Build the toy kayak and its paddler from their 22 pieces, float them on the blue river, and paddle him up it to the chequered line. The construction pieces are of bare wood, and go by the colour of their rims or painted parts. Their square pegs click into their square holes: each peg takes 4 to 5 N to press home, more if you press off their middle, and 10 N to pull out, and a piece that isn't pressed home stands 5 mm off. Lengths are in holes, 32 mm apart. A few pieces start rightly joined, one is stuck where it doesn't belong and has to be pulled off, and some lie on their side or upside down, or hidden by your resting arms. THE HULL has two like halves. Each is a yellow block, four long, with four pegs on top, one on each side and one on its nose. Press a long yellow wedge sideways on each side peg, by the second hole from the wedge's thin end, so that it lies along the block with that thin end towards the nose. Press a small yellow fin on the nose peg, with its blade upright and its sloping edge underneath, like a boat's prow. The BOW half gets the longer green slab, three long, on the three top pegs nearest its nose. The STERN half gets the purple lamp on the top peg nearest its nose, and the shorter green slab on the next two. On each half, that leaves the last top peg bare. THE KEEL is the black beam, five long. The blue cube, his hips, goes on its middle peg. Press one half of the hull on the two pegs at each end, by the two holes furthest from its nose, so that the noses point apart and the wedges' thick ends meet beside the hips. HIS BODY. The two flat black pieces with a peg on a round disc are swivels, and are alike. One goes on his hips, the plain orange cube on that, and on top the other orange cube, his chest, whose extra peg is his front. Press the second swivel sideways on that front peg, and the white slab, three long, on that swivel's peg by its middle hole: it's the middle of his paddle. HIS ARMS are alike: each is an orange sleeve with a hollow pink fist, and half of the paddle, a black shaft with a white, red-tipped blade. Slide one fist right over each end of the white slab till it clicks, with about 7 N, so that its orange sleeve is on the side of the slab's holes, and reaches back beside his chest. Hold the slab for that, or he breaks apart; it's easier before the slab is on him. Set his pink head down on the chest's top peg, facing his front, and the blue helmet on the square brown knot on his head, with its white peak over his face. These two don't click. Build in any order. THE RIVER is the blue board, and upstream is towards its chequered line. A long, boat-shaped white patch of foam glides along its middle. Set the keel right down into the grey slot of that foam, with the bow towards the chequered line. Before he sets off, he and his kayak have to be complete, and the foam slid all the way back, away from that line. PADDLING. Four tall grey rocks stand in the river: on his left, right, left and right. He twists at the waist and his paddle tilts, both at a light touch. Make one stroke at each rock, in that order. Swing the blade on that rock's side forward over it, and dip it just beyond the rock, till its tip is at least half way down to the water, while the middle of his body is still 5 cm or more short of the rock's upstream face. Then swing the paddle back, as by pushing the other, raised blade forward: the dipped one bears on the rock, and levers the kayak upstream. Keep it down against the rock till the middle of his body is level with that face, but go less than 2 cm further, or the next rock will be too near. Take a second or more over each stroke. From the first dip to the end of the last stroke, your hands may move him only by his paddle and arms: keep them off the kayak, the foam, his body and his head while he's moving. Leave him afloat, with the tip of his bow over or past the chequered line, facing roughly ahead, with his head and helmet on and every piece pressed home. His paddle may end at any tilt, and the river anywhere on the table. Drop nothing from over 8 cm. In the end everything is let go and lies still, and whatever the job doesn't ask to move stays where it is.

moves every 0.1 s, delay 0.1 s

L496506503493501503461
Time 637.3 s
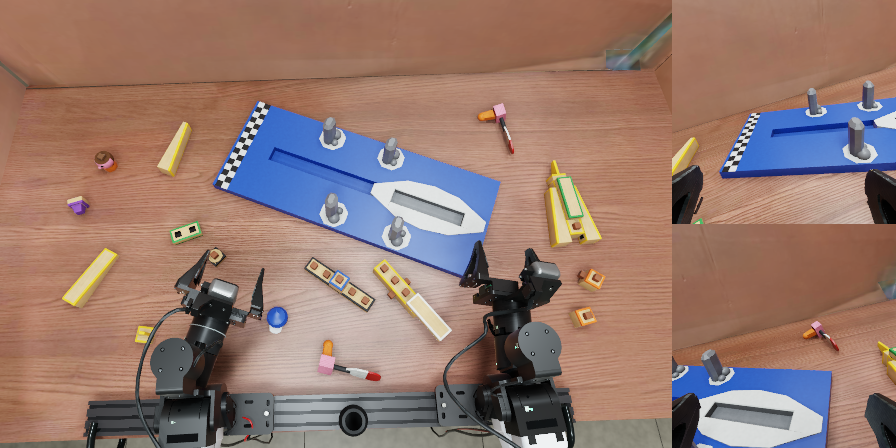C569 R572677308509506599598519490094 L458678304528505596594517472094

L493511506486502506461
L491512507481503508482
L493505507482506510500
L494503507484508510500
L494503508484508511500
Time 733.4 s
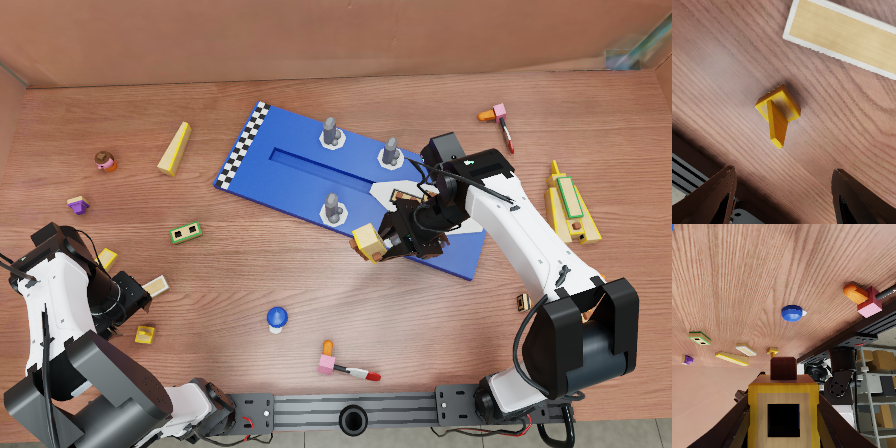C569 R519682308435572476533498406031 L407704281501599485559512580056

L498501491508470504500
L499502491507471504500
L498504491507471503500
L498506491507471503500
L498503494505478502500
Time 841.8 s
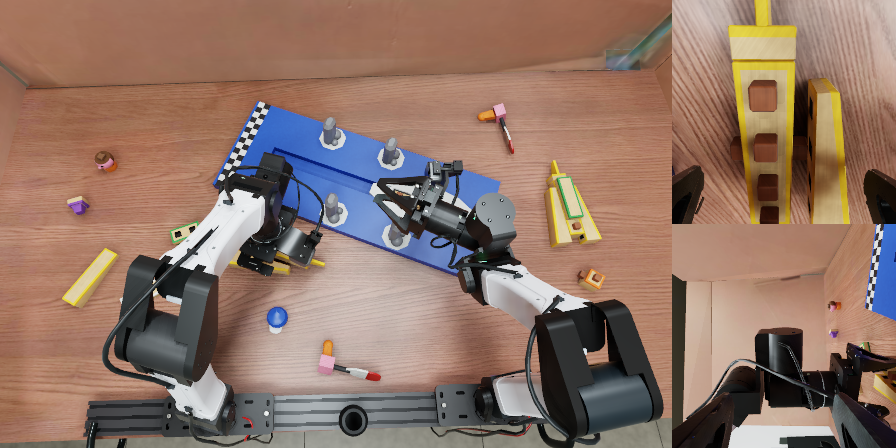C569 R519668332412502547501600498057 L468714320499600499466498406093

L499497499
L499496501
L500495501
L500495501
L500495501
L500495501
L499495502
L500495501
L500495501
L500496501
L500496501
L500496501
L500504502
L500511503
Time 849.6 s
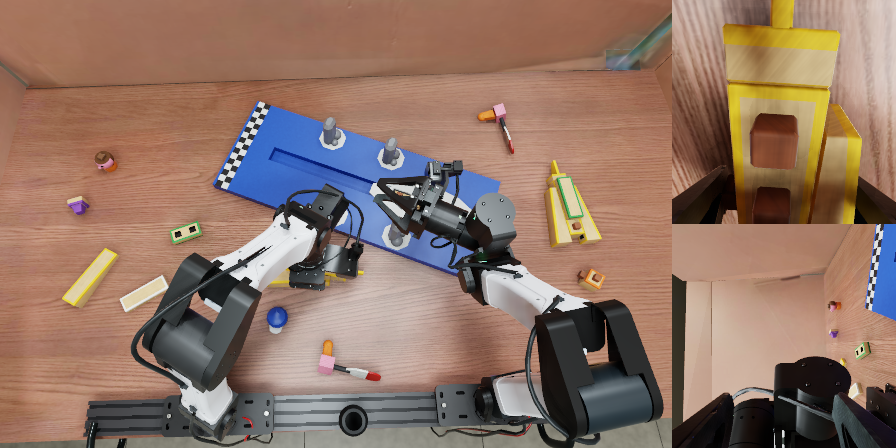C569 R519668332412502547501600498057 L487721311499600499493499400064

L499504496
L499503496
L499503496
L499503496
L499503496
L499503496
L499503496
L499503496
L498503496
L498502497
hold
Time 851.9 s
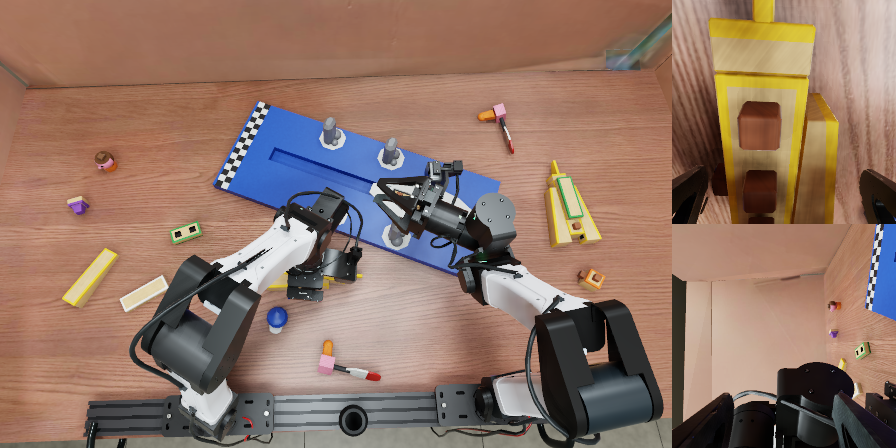C569 R519668332412502547501600498057 L487714309498600498493497400088

L491452511506496498467
L475470507504491499467
L462483504502488501485
L454489502501486502500
L452494498500487503500
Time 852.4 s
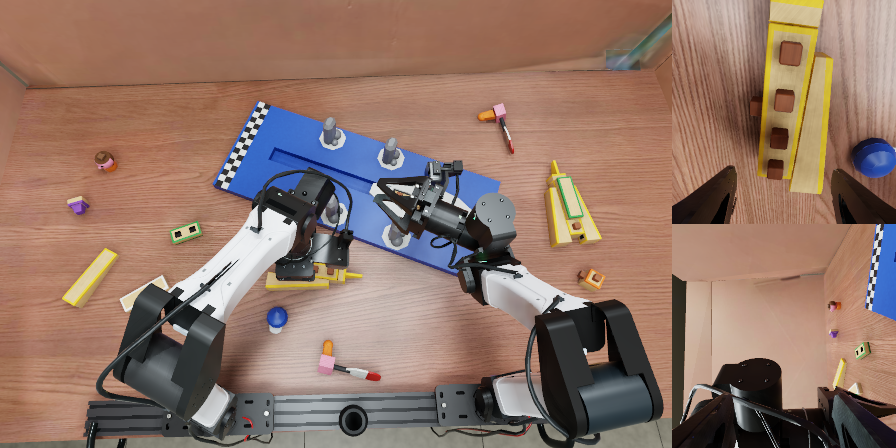C569 R519668332412502547501600498057 L479705310500600499503500400056

L451495497500487503500
L463495498500491503500
L463495498500492503500
L460496498500491503500
L452496496499489504500
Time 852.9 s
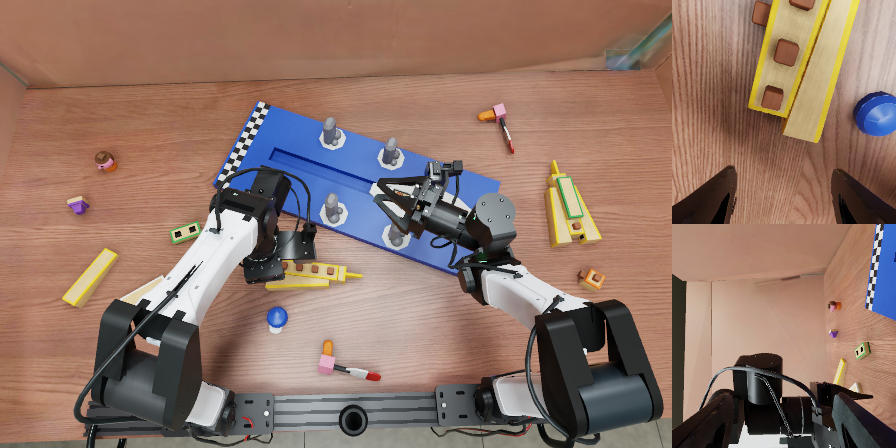C569 R519668332412502547501600498057 L464705309497600497521498402056

L463495497500493503500
L463495496500494503500
L460496495500493503500
L453496495499490504500
L463496496499493504500
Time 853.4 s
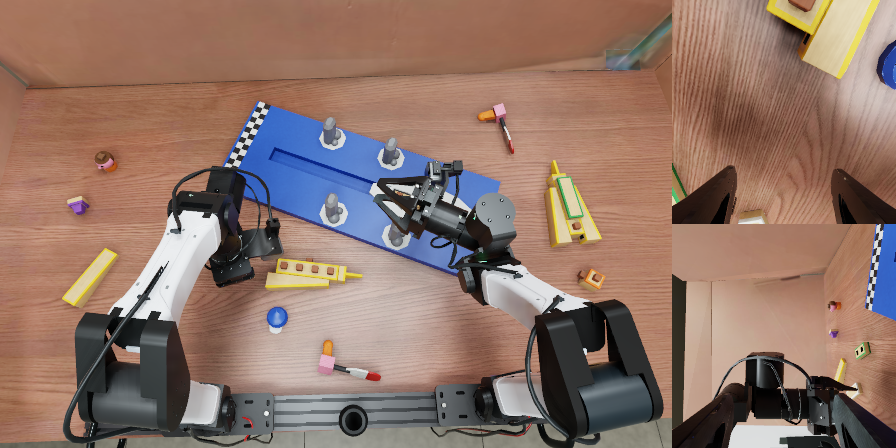C569 R519668332412502547501600498057 L448705308495600495536497407056

L463496495499494504500
L459496495499493504500
L452497494498490504500
L463497495498494504500
L463497496498494504500
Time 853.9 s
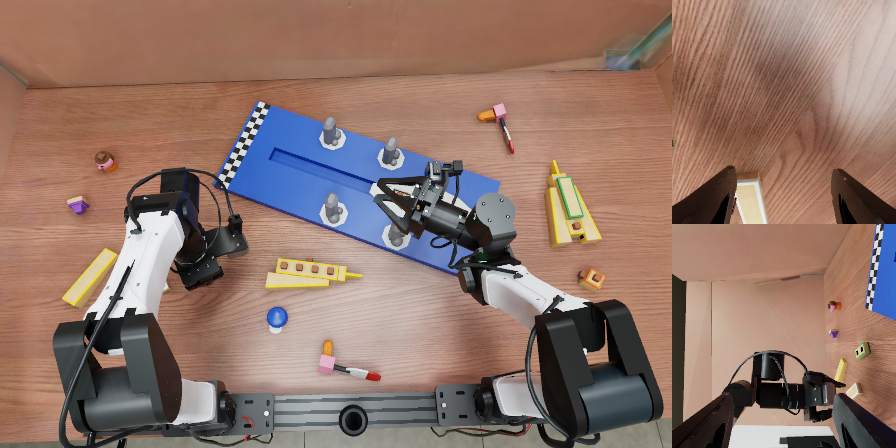C569 R519668332412502547501600498057 L433705306493599492550497413056

L460497496498493504500
L451498497498490504500
L462497499498493503500
L462497500498494503500
L459497499498493504500
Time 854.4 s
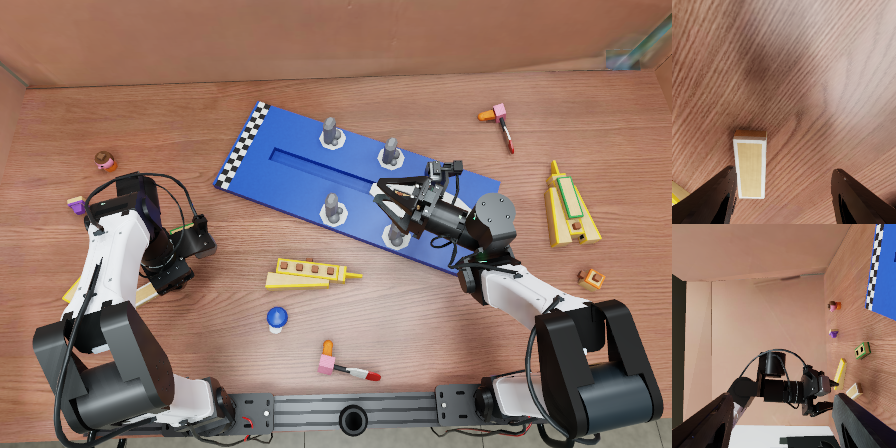C569 R519668332412502547501600498057 L419706304492599489562496421056

L451497498498490504500
L461497498498493504500
L461496498498493504500
L458497498497493504500
L450497497497490504500
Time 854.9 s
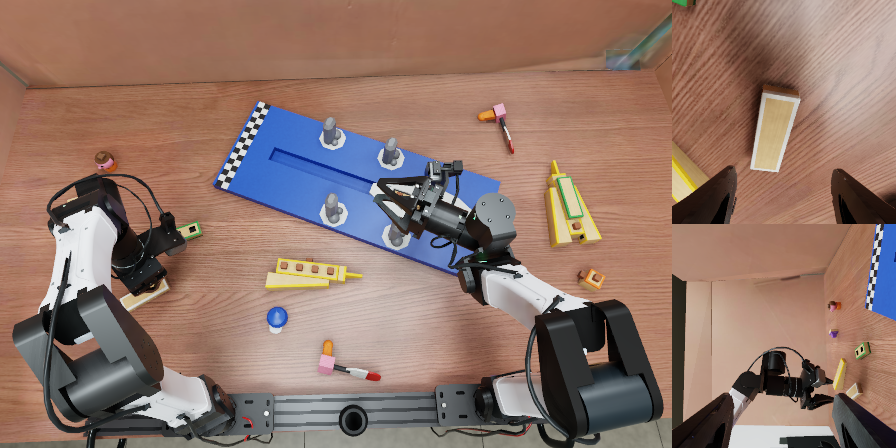C569 R519668332412502547501600498057 L403706303491599486573497431056

L461497496497493503500
L461497496497493503500
L458497496497492504500
L449498495497490504500
L461498494497492503500
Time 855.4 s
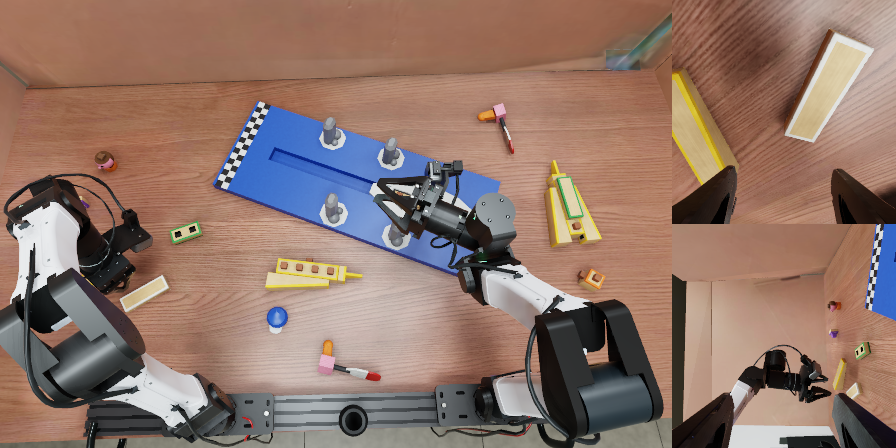C569 R519668332412502547501600498057 L390706302490598482581497441056

L461498494497492504500
L458498495497491504500
L452498494497489504500
L460499493497490503500
L471498488498492503500
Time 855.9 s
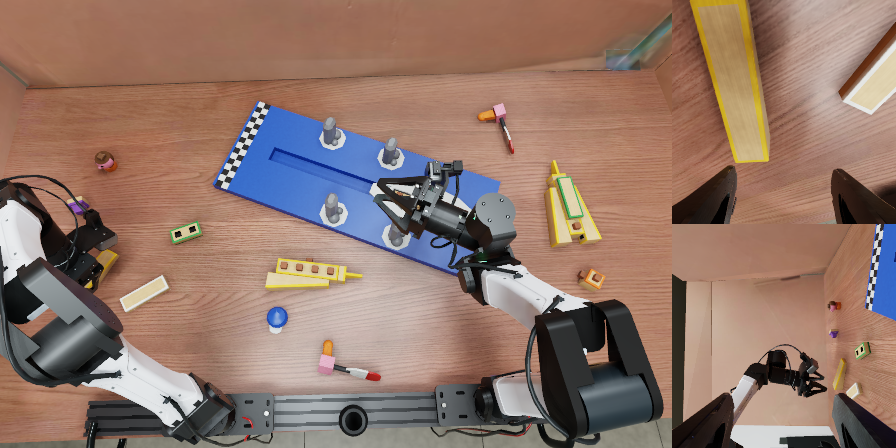C569 R519668332412502547501600498057 L375706300490597478588498452056

L478498485499492502500
L483503489499494502500
L486508495499497502500
L490511500
L492511500
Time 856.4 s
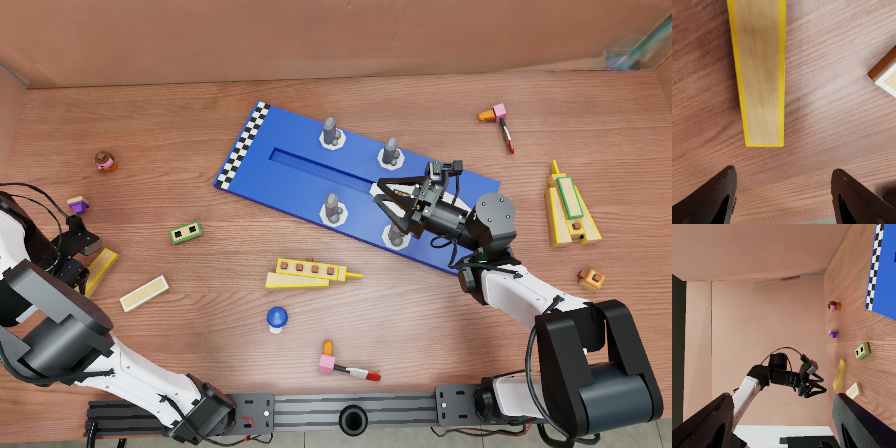C569 R519668332412502547501600498057 L371708299490597478590499456056

L494511499
L495511499
L495511498497499501500
L496512498497500500500
L497510496497500500500
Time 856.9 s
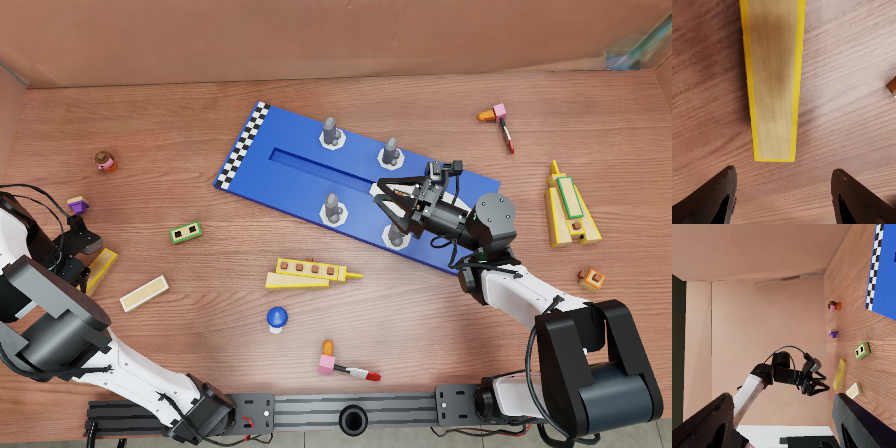C569 R519668332412502547501600498057 L370711300490597478590500456056

L498508496497500500500
L498505495497500500500
L498505496497500500500
L498505496
L498505496
L498505496
L498504496
L498503497
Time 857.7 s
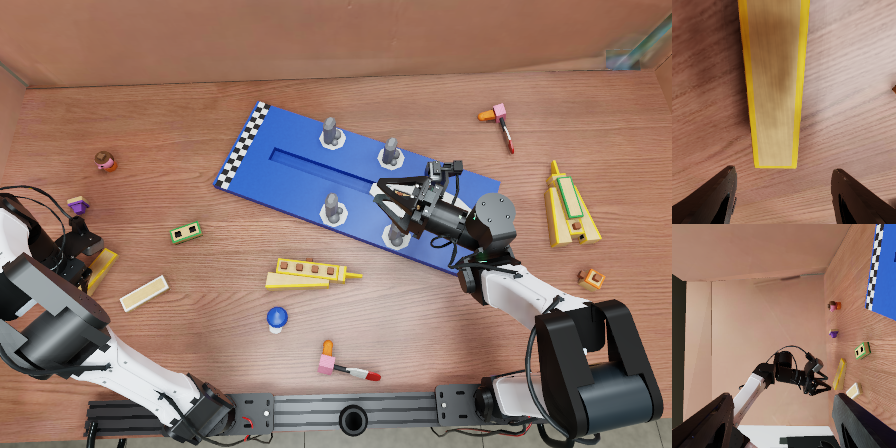C569 R519668332412502547501600498057 L370712299490597477590499456056

L498502497
L498502497
L498502497
L498502497
L498502497
L499502498
L499501498
L499501498
L499502498
L499502498
L499502498
L499501498
L499501498
L499501498
L499501499
L499501498
L499501498
L498509502
L498515504
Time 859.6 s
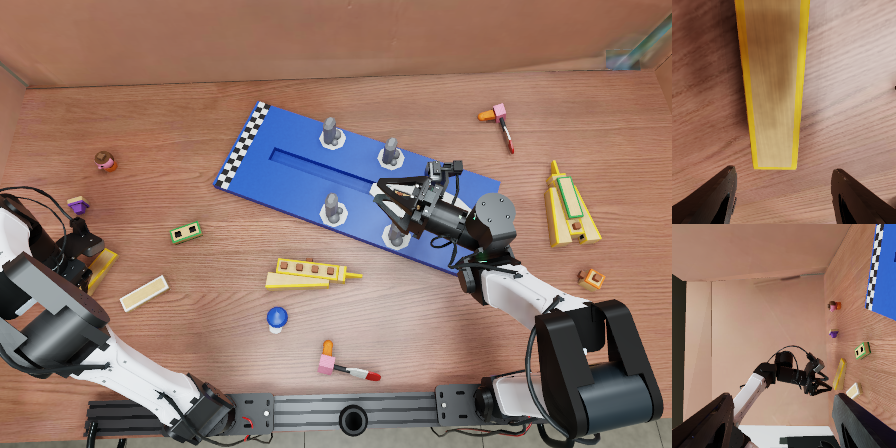C569 R519668332412502547501600498057 L369714299489597477590499456056

L498518505
L500514504
L501512503
L501511502
L501511500
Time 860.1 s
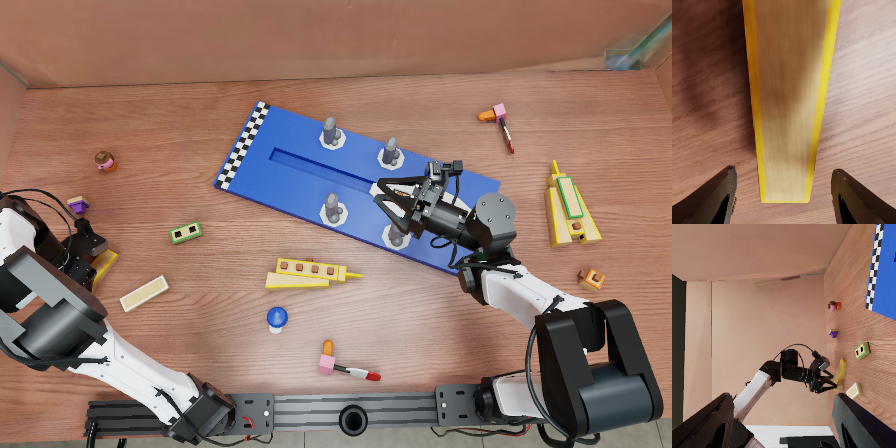C569 R519668332412502547501600498057 L369719301489597477590499456056

L502511499
L502511500
L502510500
L502508500
L502505499
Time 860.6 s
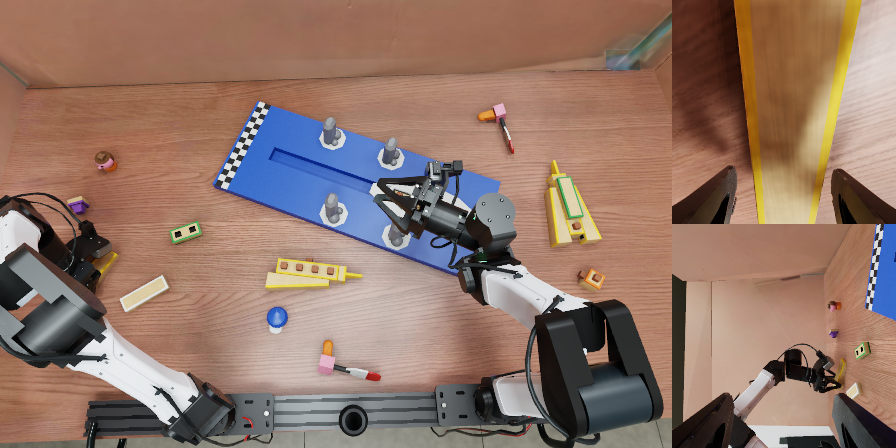C569 R519668332412502547501600498057 L369722301490597476590499456056

L501503500
L501502500
L501502500
L501502500
L501502500
L501502500
L501502500
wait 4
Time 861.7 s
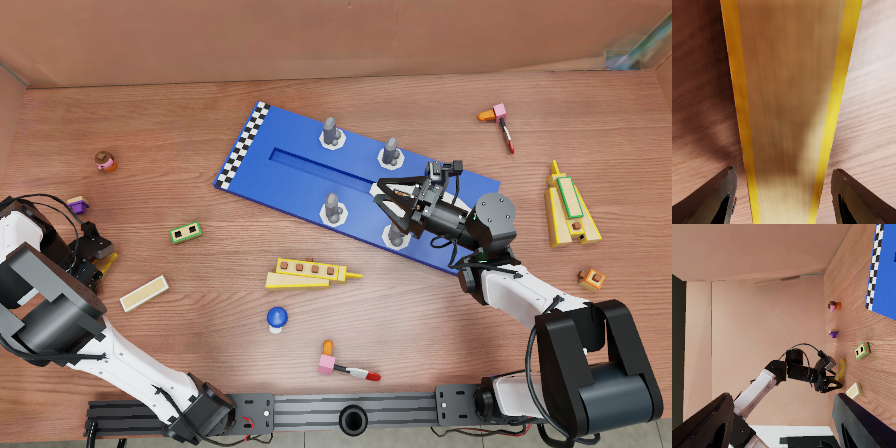C569 R519668331412502547501600498057 L369723301490596476590499456056

hold
R506502488507498496494 L500500500501500500462
R511503475514496492494 L500500500501500500462
R514504464520494489500 L500499500500500500482
R516502461524493487500 L501499500500500500487
R515504462525493486500 L500499500500500500487
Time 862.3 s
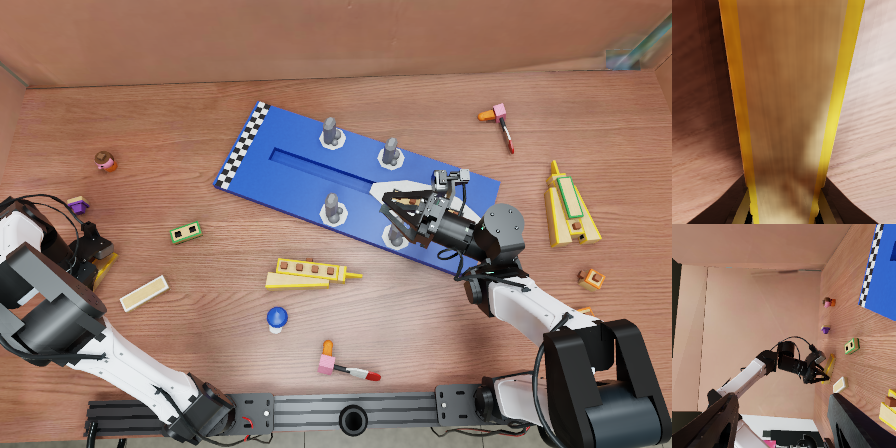C569 R523669322410504543511598514052 L369723301489596476590499456031

R513504462526492486500 L500499500500500500487
R511504466526492487500 L500484500
R509504469525492488500 L500469500
R507505475521493490500 L498461502
R506505477520493491500 L504456509506504501490
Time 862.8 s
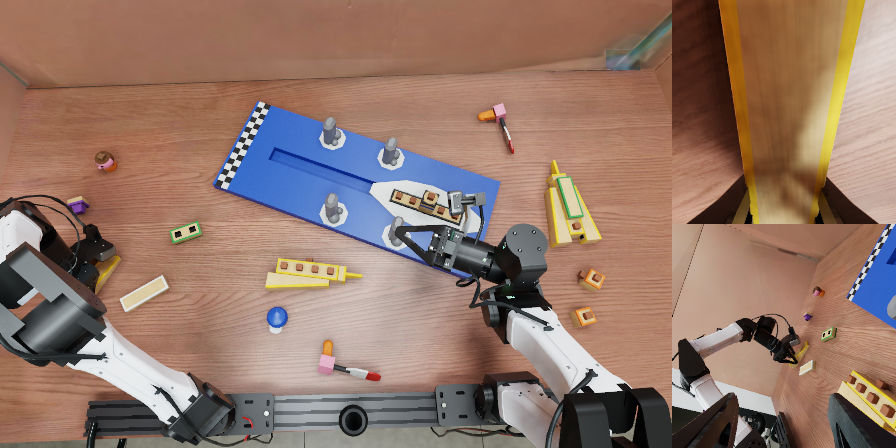C569 R527669311408506538522589540052 L371720299494596472590493456031

R506505477520494490500 L516454510508507499490
R506505479518495491500 L520457511509508499490
R504503482520494492500 L529466510510510496490
R503504485519494492500 L539477506509512492490
R503506484518495491500 L546481504509514489490
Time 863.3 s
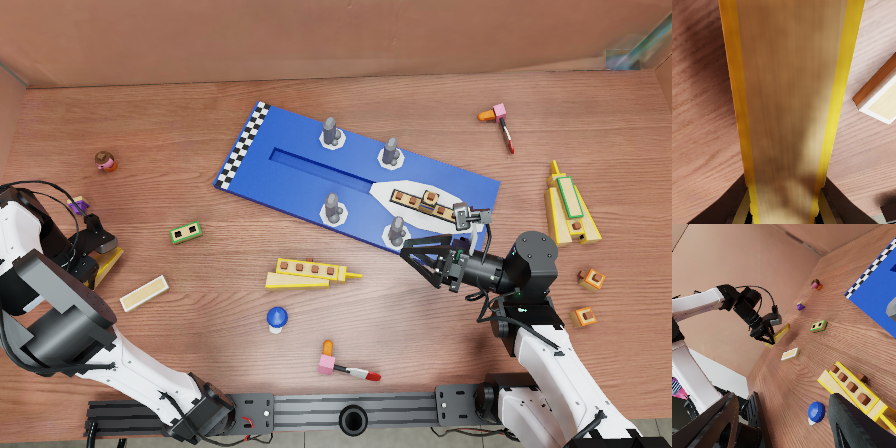C569 R529670305406509534528579555052 L380711300494597476586492449031

R503503488516496494500 L533482506509511491490
R502500491518496494500 L533481507509511491490
R501503491516496493500 L537481506509511490490
R501503490517495492500 L546481506510513489490
R501499493516496494500 L534482507510510492490
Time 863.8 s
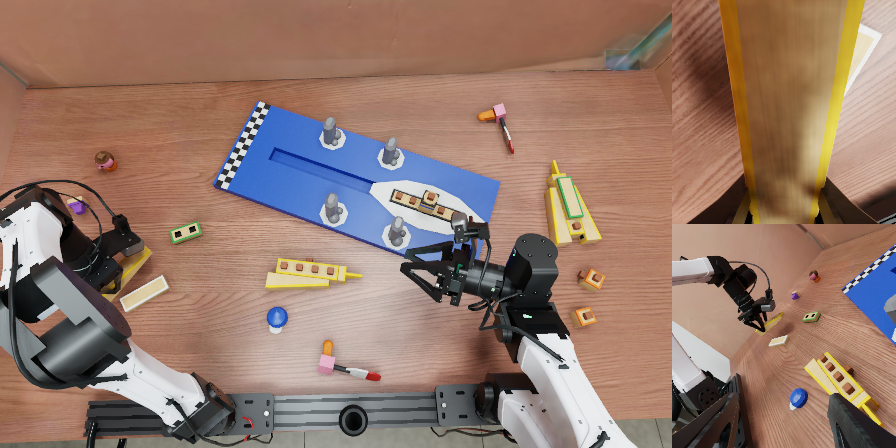C569 R529673300406513531532567567052 L394709301503598480577485438031

R500495496518496494500 L535482507510510491490
R499494497518496494500 L539483505509511490490
R499494497520495493500 L547482505510514488490
R499492499517496494500 L535483506509510491490
R498493500517496494500 L535483506510510490490
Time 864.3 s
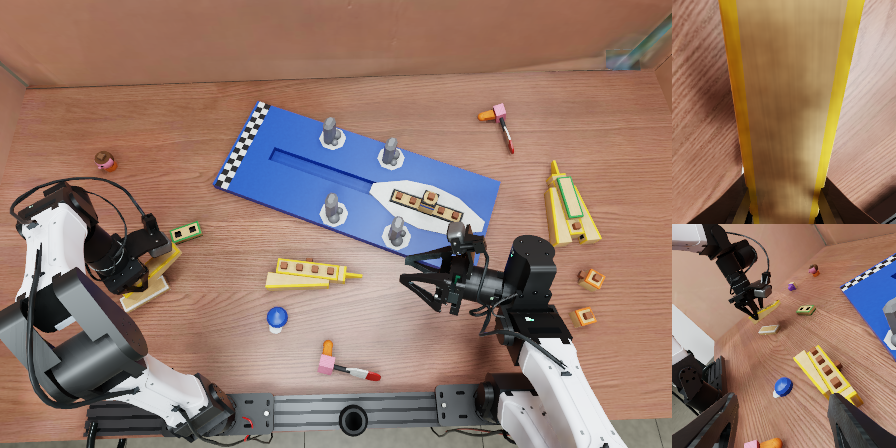C569 R529674298406516529533552579052 L409706302512598485565481427031

R497493501518496493500 L540483505509511489490
R495495500519496492500 L548482504510513487490
R496494501516497494500 L536483506510510490490
R496495503516497494500 L536484505510510489490
R495496503516497493500 L541484504509511488490
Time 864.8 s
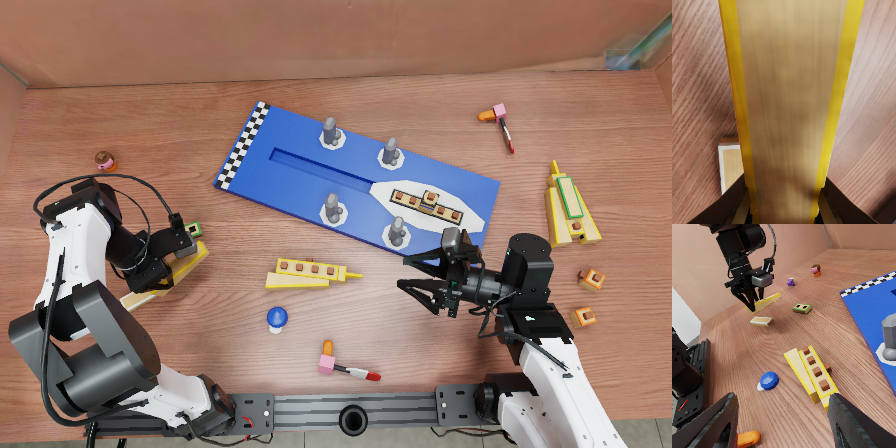C569 R528675297406518528533537587052 L421705302519597487555479419031

R494497503517496492500 L549483504509513487490
R496497504514497493500 L537483504509509489490
R495496505515497493500 L537483504509509488490
R493497505516497493500 L541483503509510487490
R492498505517497492500 L550482503510513486490
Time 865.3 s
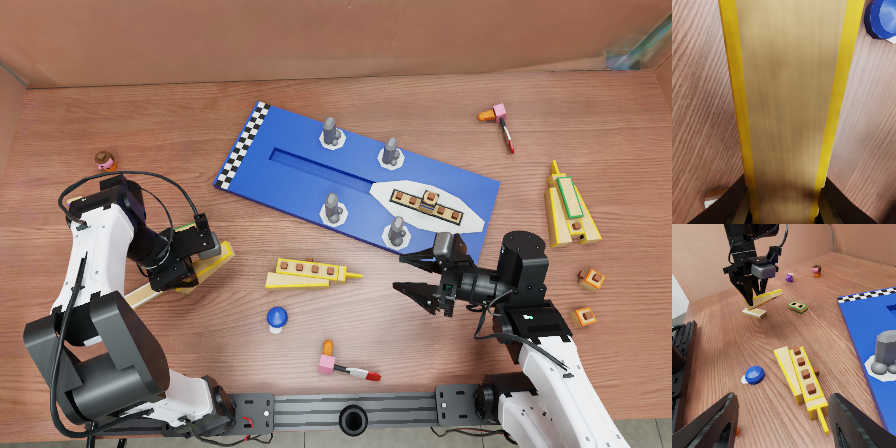C569 R525675297406522526530519593052 L435703303528595488541477412031

R495498506513498494500 L538483503509509488490
R497493507510499496500 L538483503509509488490
R498488508508500498500 L541483503509510487490
R498485507507500499500 L550482503509512485490
R499488505505500500500 L537483504509508487490
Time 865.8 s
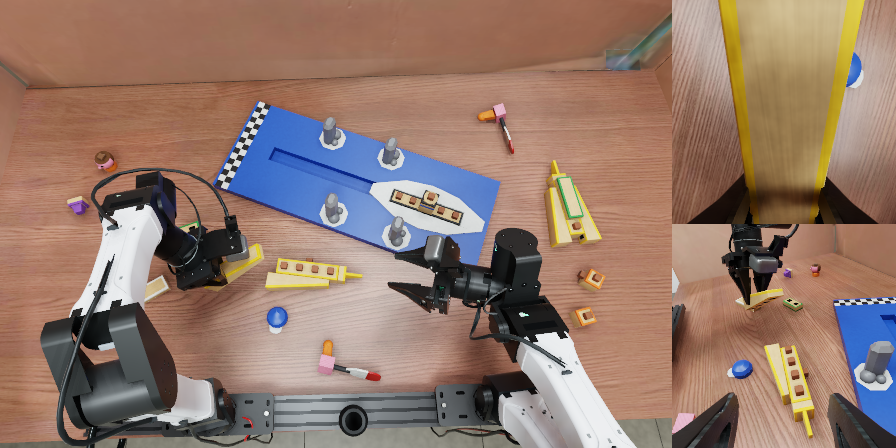C569 R524675298407524527530509595052 L451701303537592487525477406031

R491496505505499499500 L538483503509508487490
R482503505505498497500 L541482503509509486490
R477511505503499496500 L550481503509512485490
R485512505499501497500 L537482503508508487490
R495512504496503498500 L538481502508508486490
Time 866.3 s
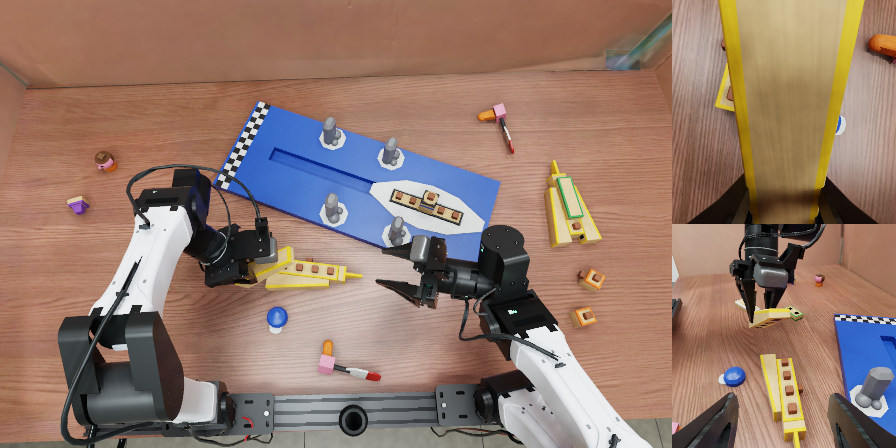C569 R518674300406524525525499597052 L465699303545588486510479403031

R500509502496503499500 L542481503508509485490
R500507500496502499500 L550480502508511484490
R500508499496502499500 L537481501506507486490
R500507498496501500500 L537480501505507486490
R500507498496501500500 L541480503506508485490
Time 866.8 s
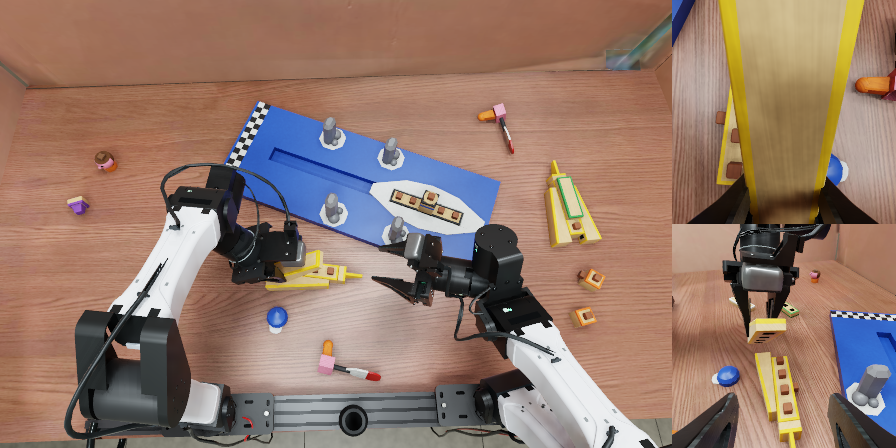C569 R518675301407525527527499596052 L480697303553584484494485401031

R500507498496501500500 L550479504506510483490
R500507498497501500500 L538480504504507486490
R500507498497501500500 L536477507505506485490
R500507497496501500500 L536473511506506485490
R500506497496500500500 L532474510506505486490
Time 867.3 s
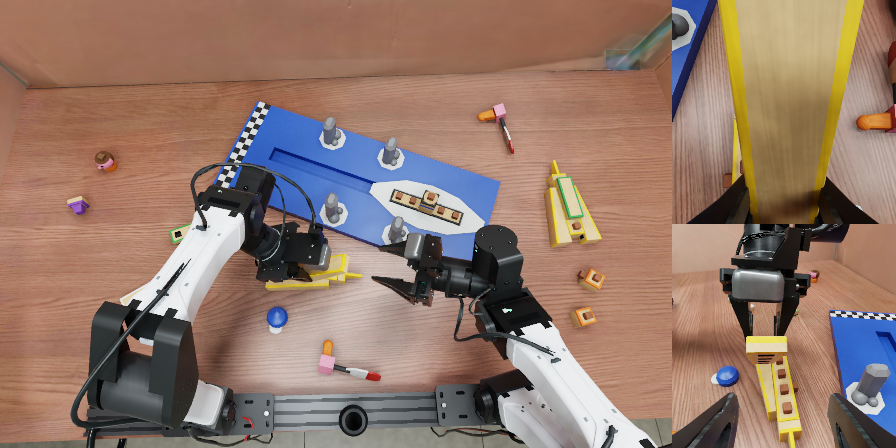C569 R518675301407524527528499596052 L493695304560578482481492402031

R500506498497500500500 L530475509505505487490
R500506498497500500500 L528476508504504487490
R500506498497500500500 L528476508505504487490
R500506497497500500500 L525476507504504488490
R500505497497500500500 L519478505503503490490
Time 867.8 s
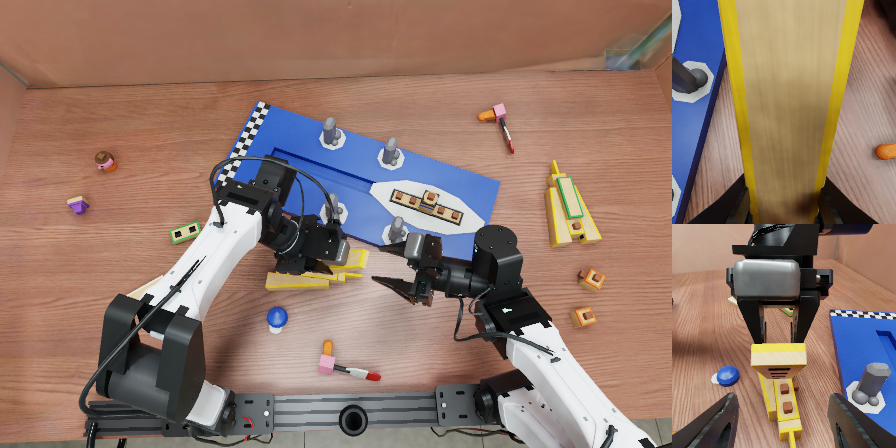C569 R518675301407525527528499596052 L500692306564575482476498403031

R500505498 L514480505502502491490
R500504498 L510482504502501492490
R500504498 L508486503501501493490
R500504498 L506488501500501494490
R500504498 L505491499500501495490
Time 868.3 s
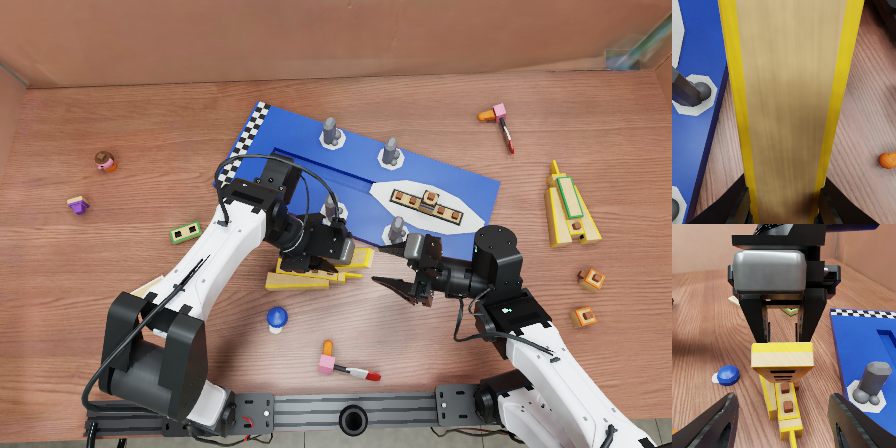C569 R518676301407525527528500596052 L502692306565574481475498403031

R500504498 L504492498500500495490
R500504498 L503494496499500496490
R499503498 L502496495498500496490
L503494496499501496490
L503493497499501496490
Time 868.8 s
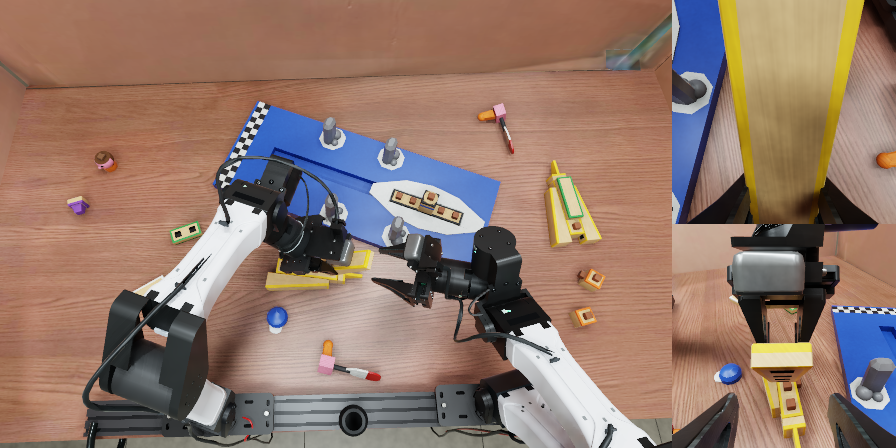C569 R518677300407525527528502596052 L501693306565574481475497403031

L504492498500501496490
L504492498500501496490
L504492498500501496490
L504492498500500496490
L504492498500500496490
L503492498500500496490
L504491498500501496490
L504491499500501496490
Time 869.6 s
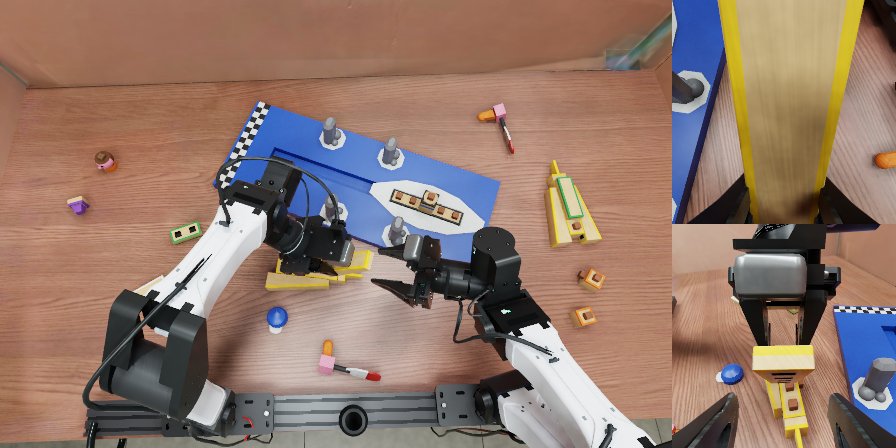C569 R517676300407525527528501596052 L501693305565574480475496403031

L504491499500501496490
L504491499501501496490
L504491500501501495490
L504491499500501496490
L504491499500501496490
L504491499501501496490
L504491500501501495490
L504491499500501496490
L504491499500501496490
L504491499501501496490
L504491500501501495490
L504491499500501496490
L504491499500501496490
L504491499500501496490
L504491500501501495490
L504491500501501495490
L504491499500501496490
L504491499500501496490
L504491499501501496490
L504491500501501495490
L504491499500501496490
L504491499500501496490
L504491499501501496490
L504491500501501495490
L504491499500501496490
L504491499500501496490
L504491499501501496490
L504491500501501495490
L504491499500501496490
L504491499500501496490
L504491499501501496490
L504491500501501495490
L504491499500501496490
L504491499500501496490
L504491499501501496490
L504491500501501495490
L504491499500501496490
L504491499500501496490
L504491499501501496490
L504491500501501495490
L504491499500501496490
L504491499500501496490
L504491499501501496490
L504491500501501495490
L504491499500501496490
L504491499500501496490
L504491499501501496490
L504491500501501495490
L504491499500501496490
L504491499500501496490
L504491499501501496490
L504491500501501495490
L504491499500501496490
L504491499500501496490
L504491499501501496490
L504491500501501495490
L504491499500501496490
L504491499500501496490
L504491499501501496490
L504491500501501495490
L504491499500501496490
L504491499500501496490
L504491499501501496490
L504491500501501495490
L504491499500501496490
L504491499500501496490
L504491499501501496490
L504491500501501495490
L503491499500501496490
L503491499500501496490
L504491500501501496490
L504491500501501495490
L504491500501501495490
L504491499500501496490
L504491499500501496490
R495502502 L504491499501501496490
R489504503500500501500 L504491500501501495490
R486507504499500502500 L504491499500501496490
R486510504496501502500 L504491499500501496490
R486511504495502502500 L504491499501501496490
R485510505495502502500 L504491500501501495490
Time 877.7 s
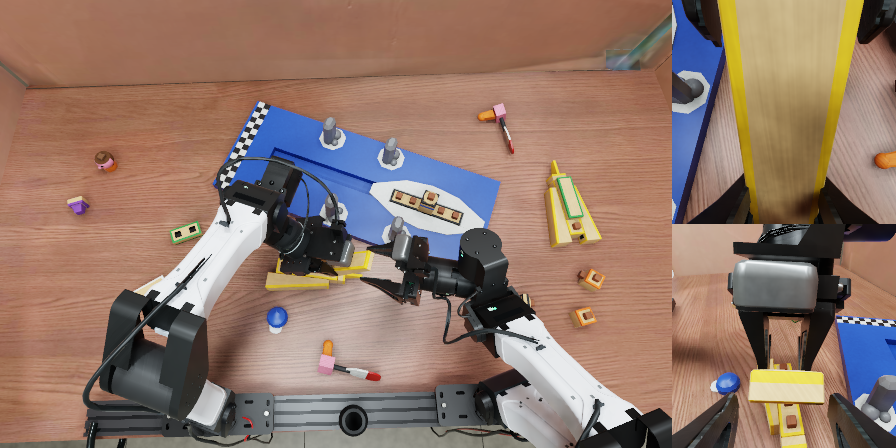C569 R511678301405521525525498597052 L501693305565574480475496403031

R493515500493502500500 L504491499500501496490
R501520496491503498500 L504491499500501496490
R504518494493502498500 L504491499501501496490
R495504502498501501500 L504491500501501495490
R485491511502501503500 L504491499500501496490
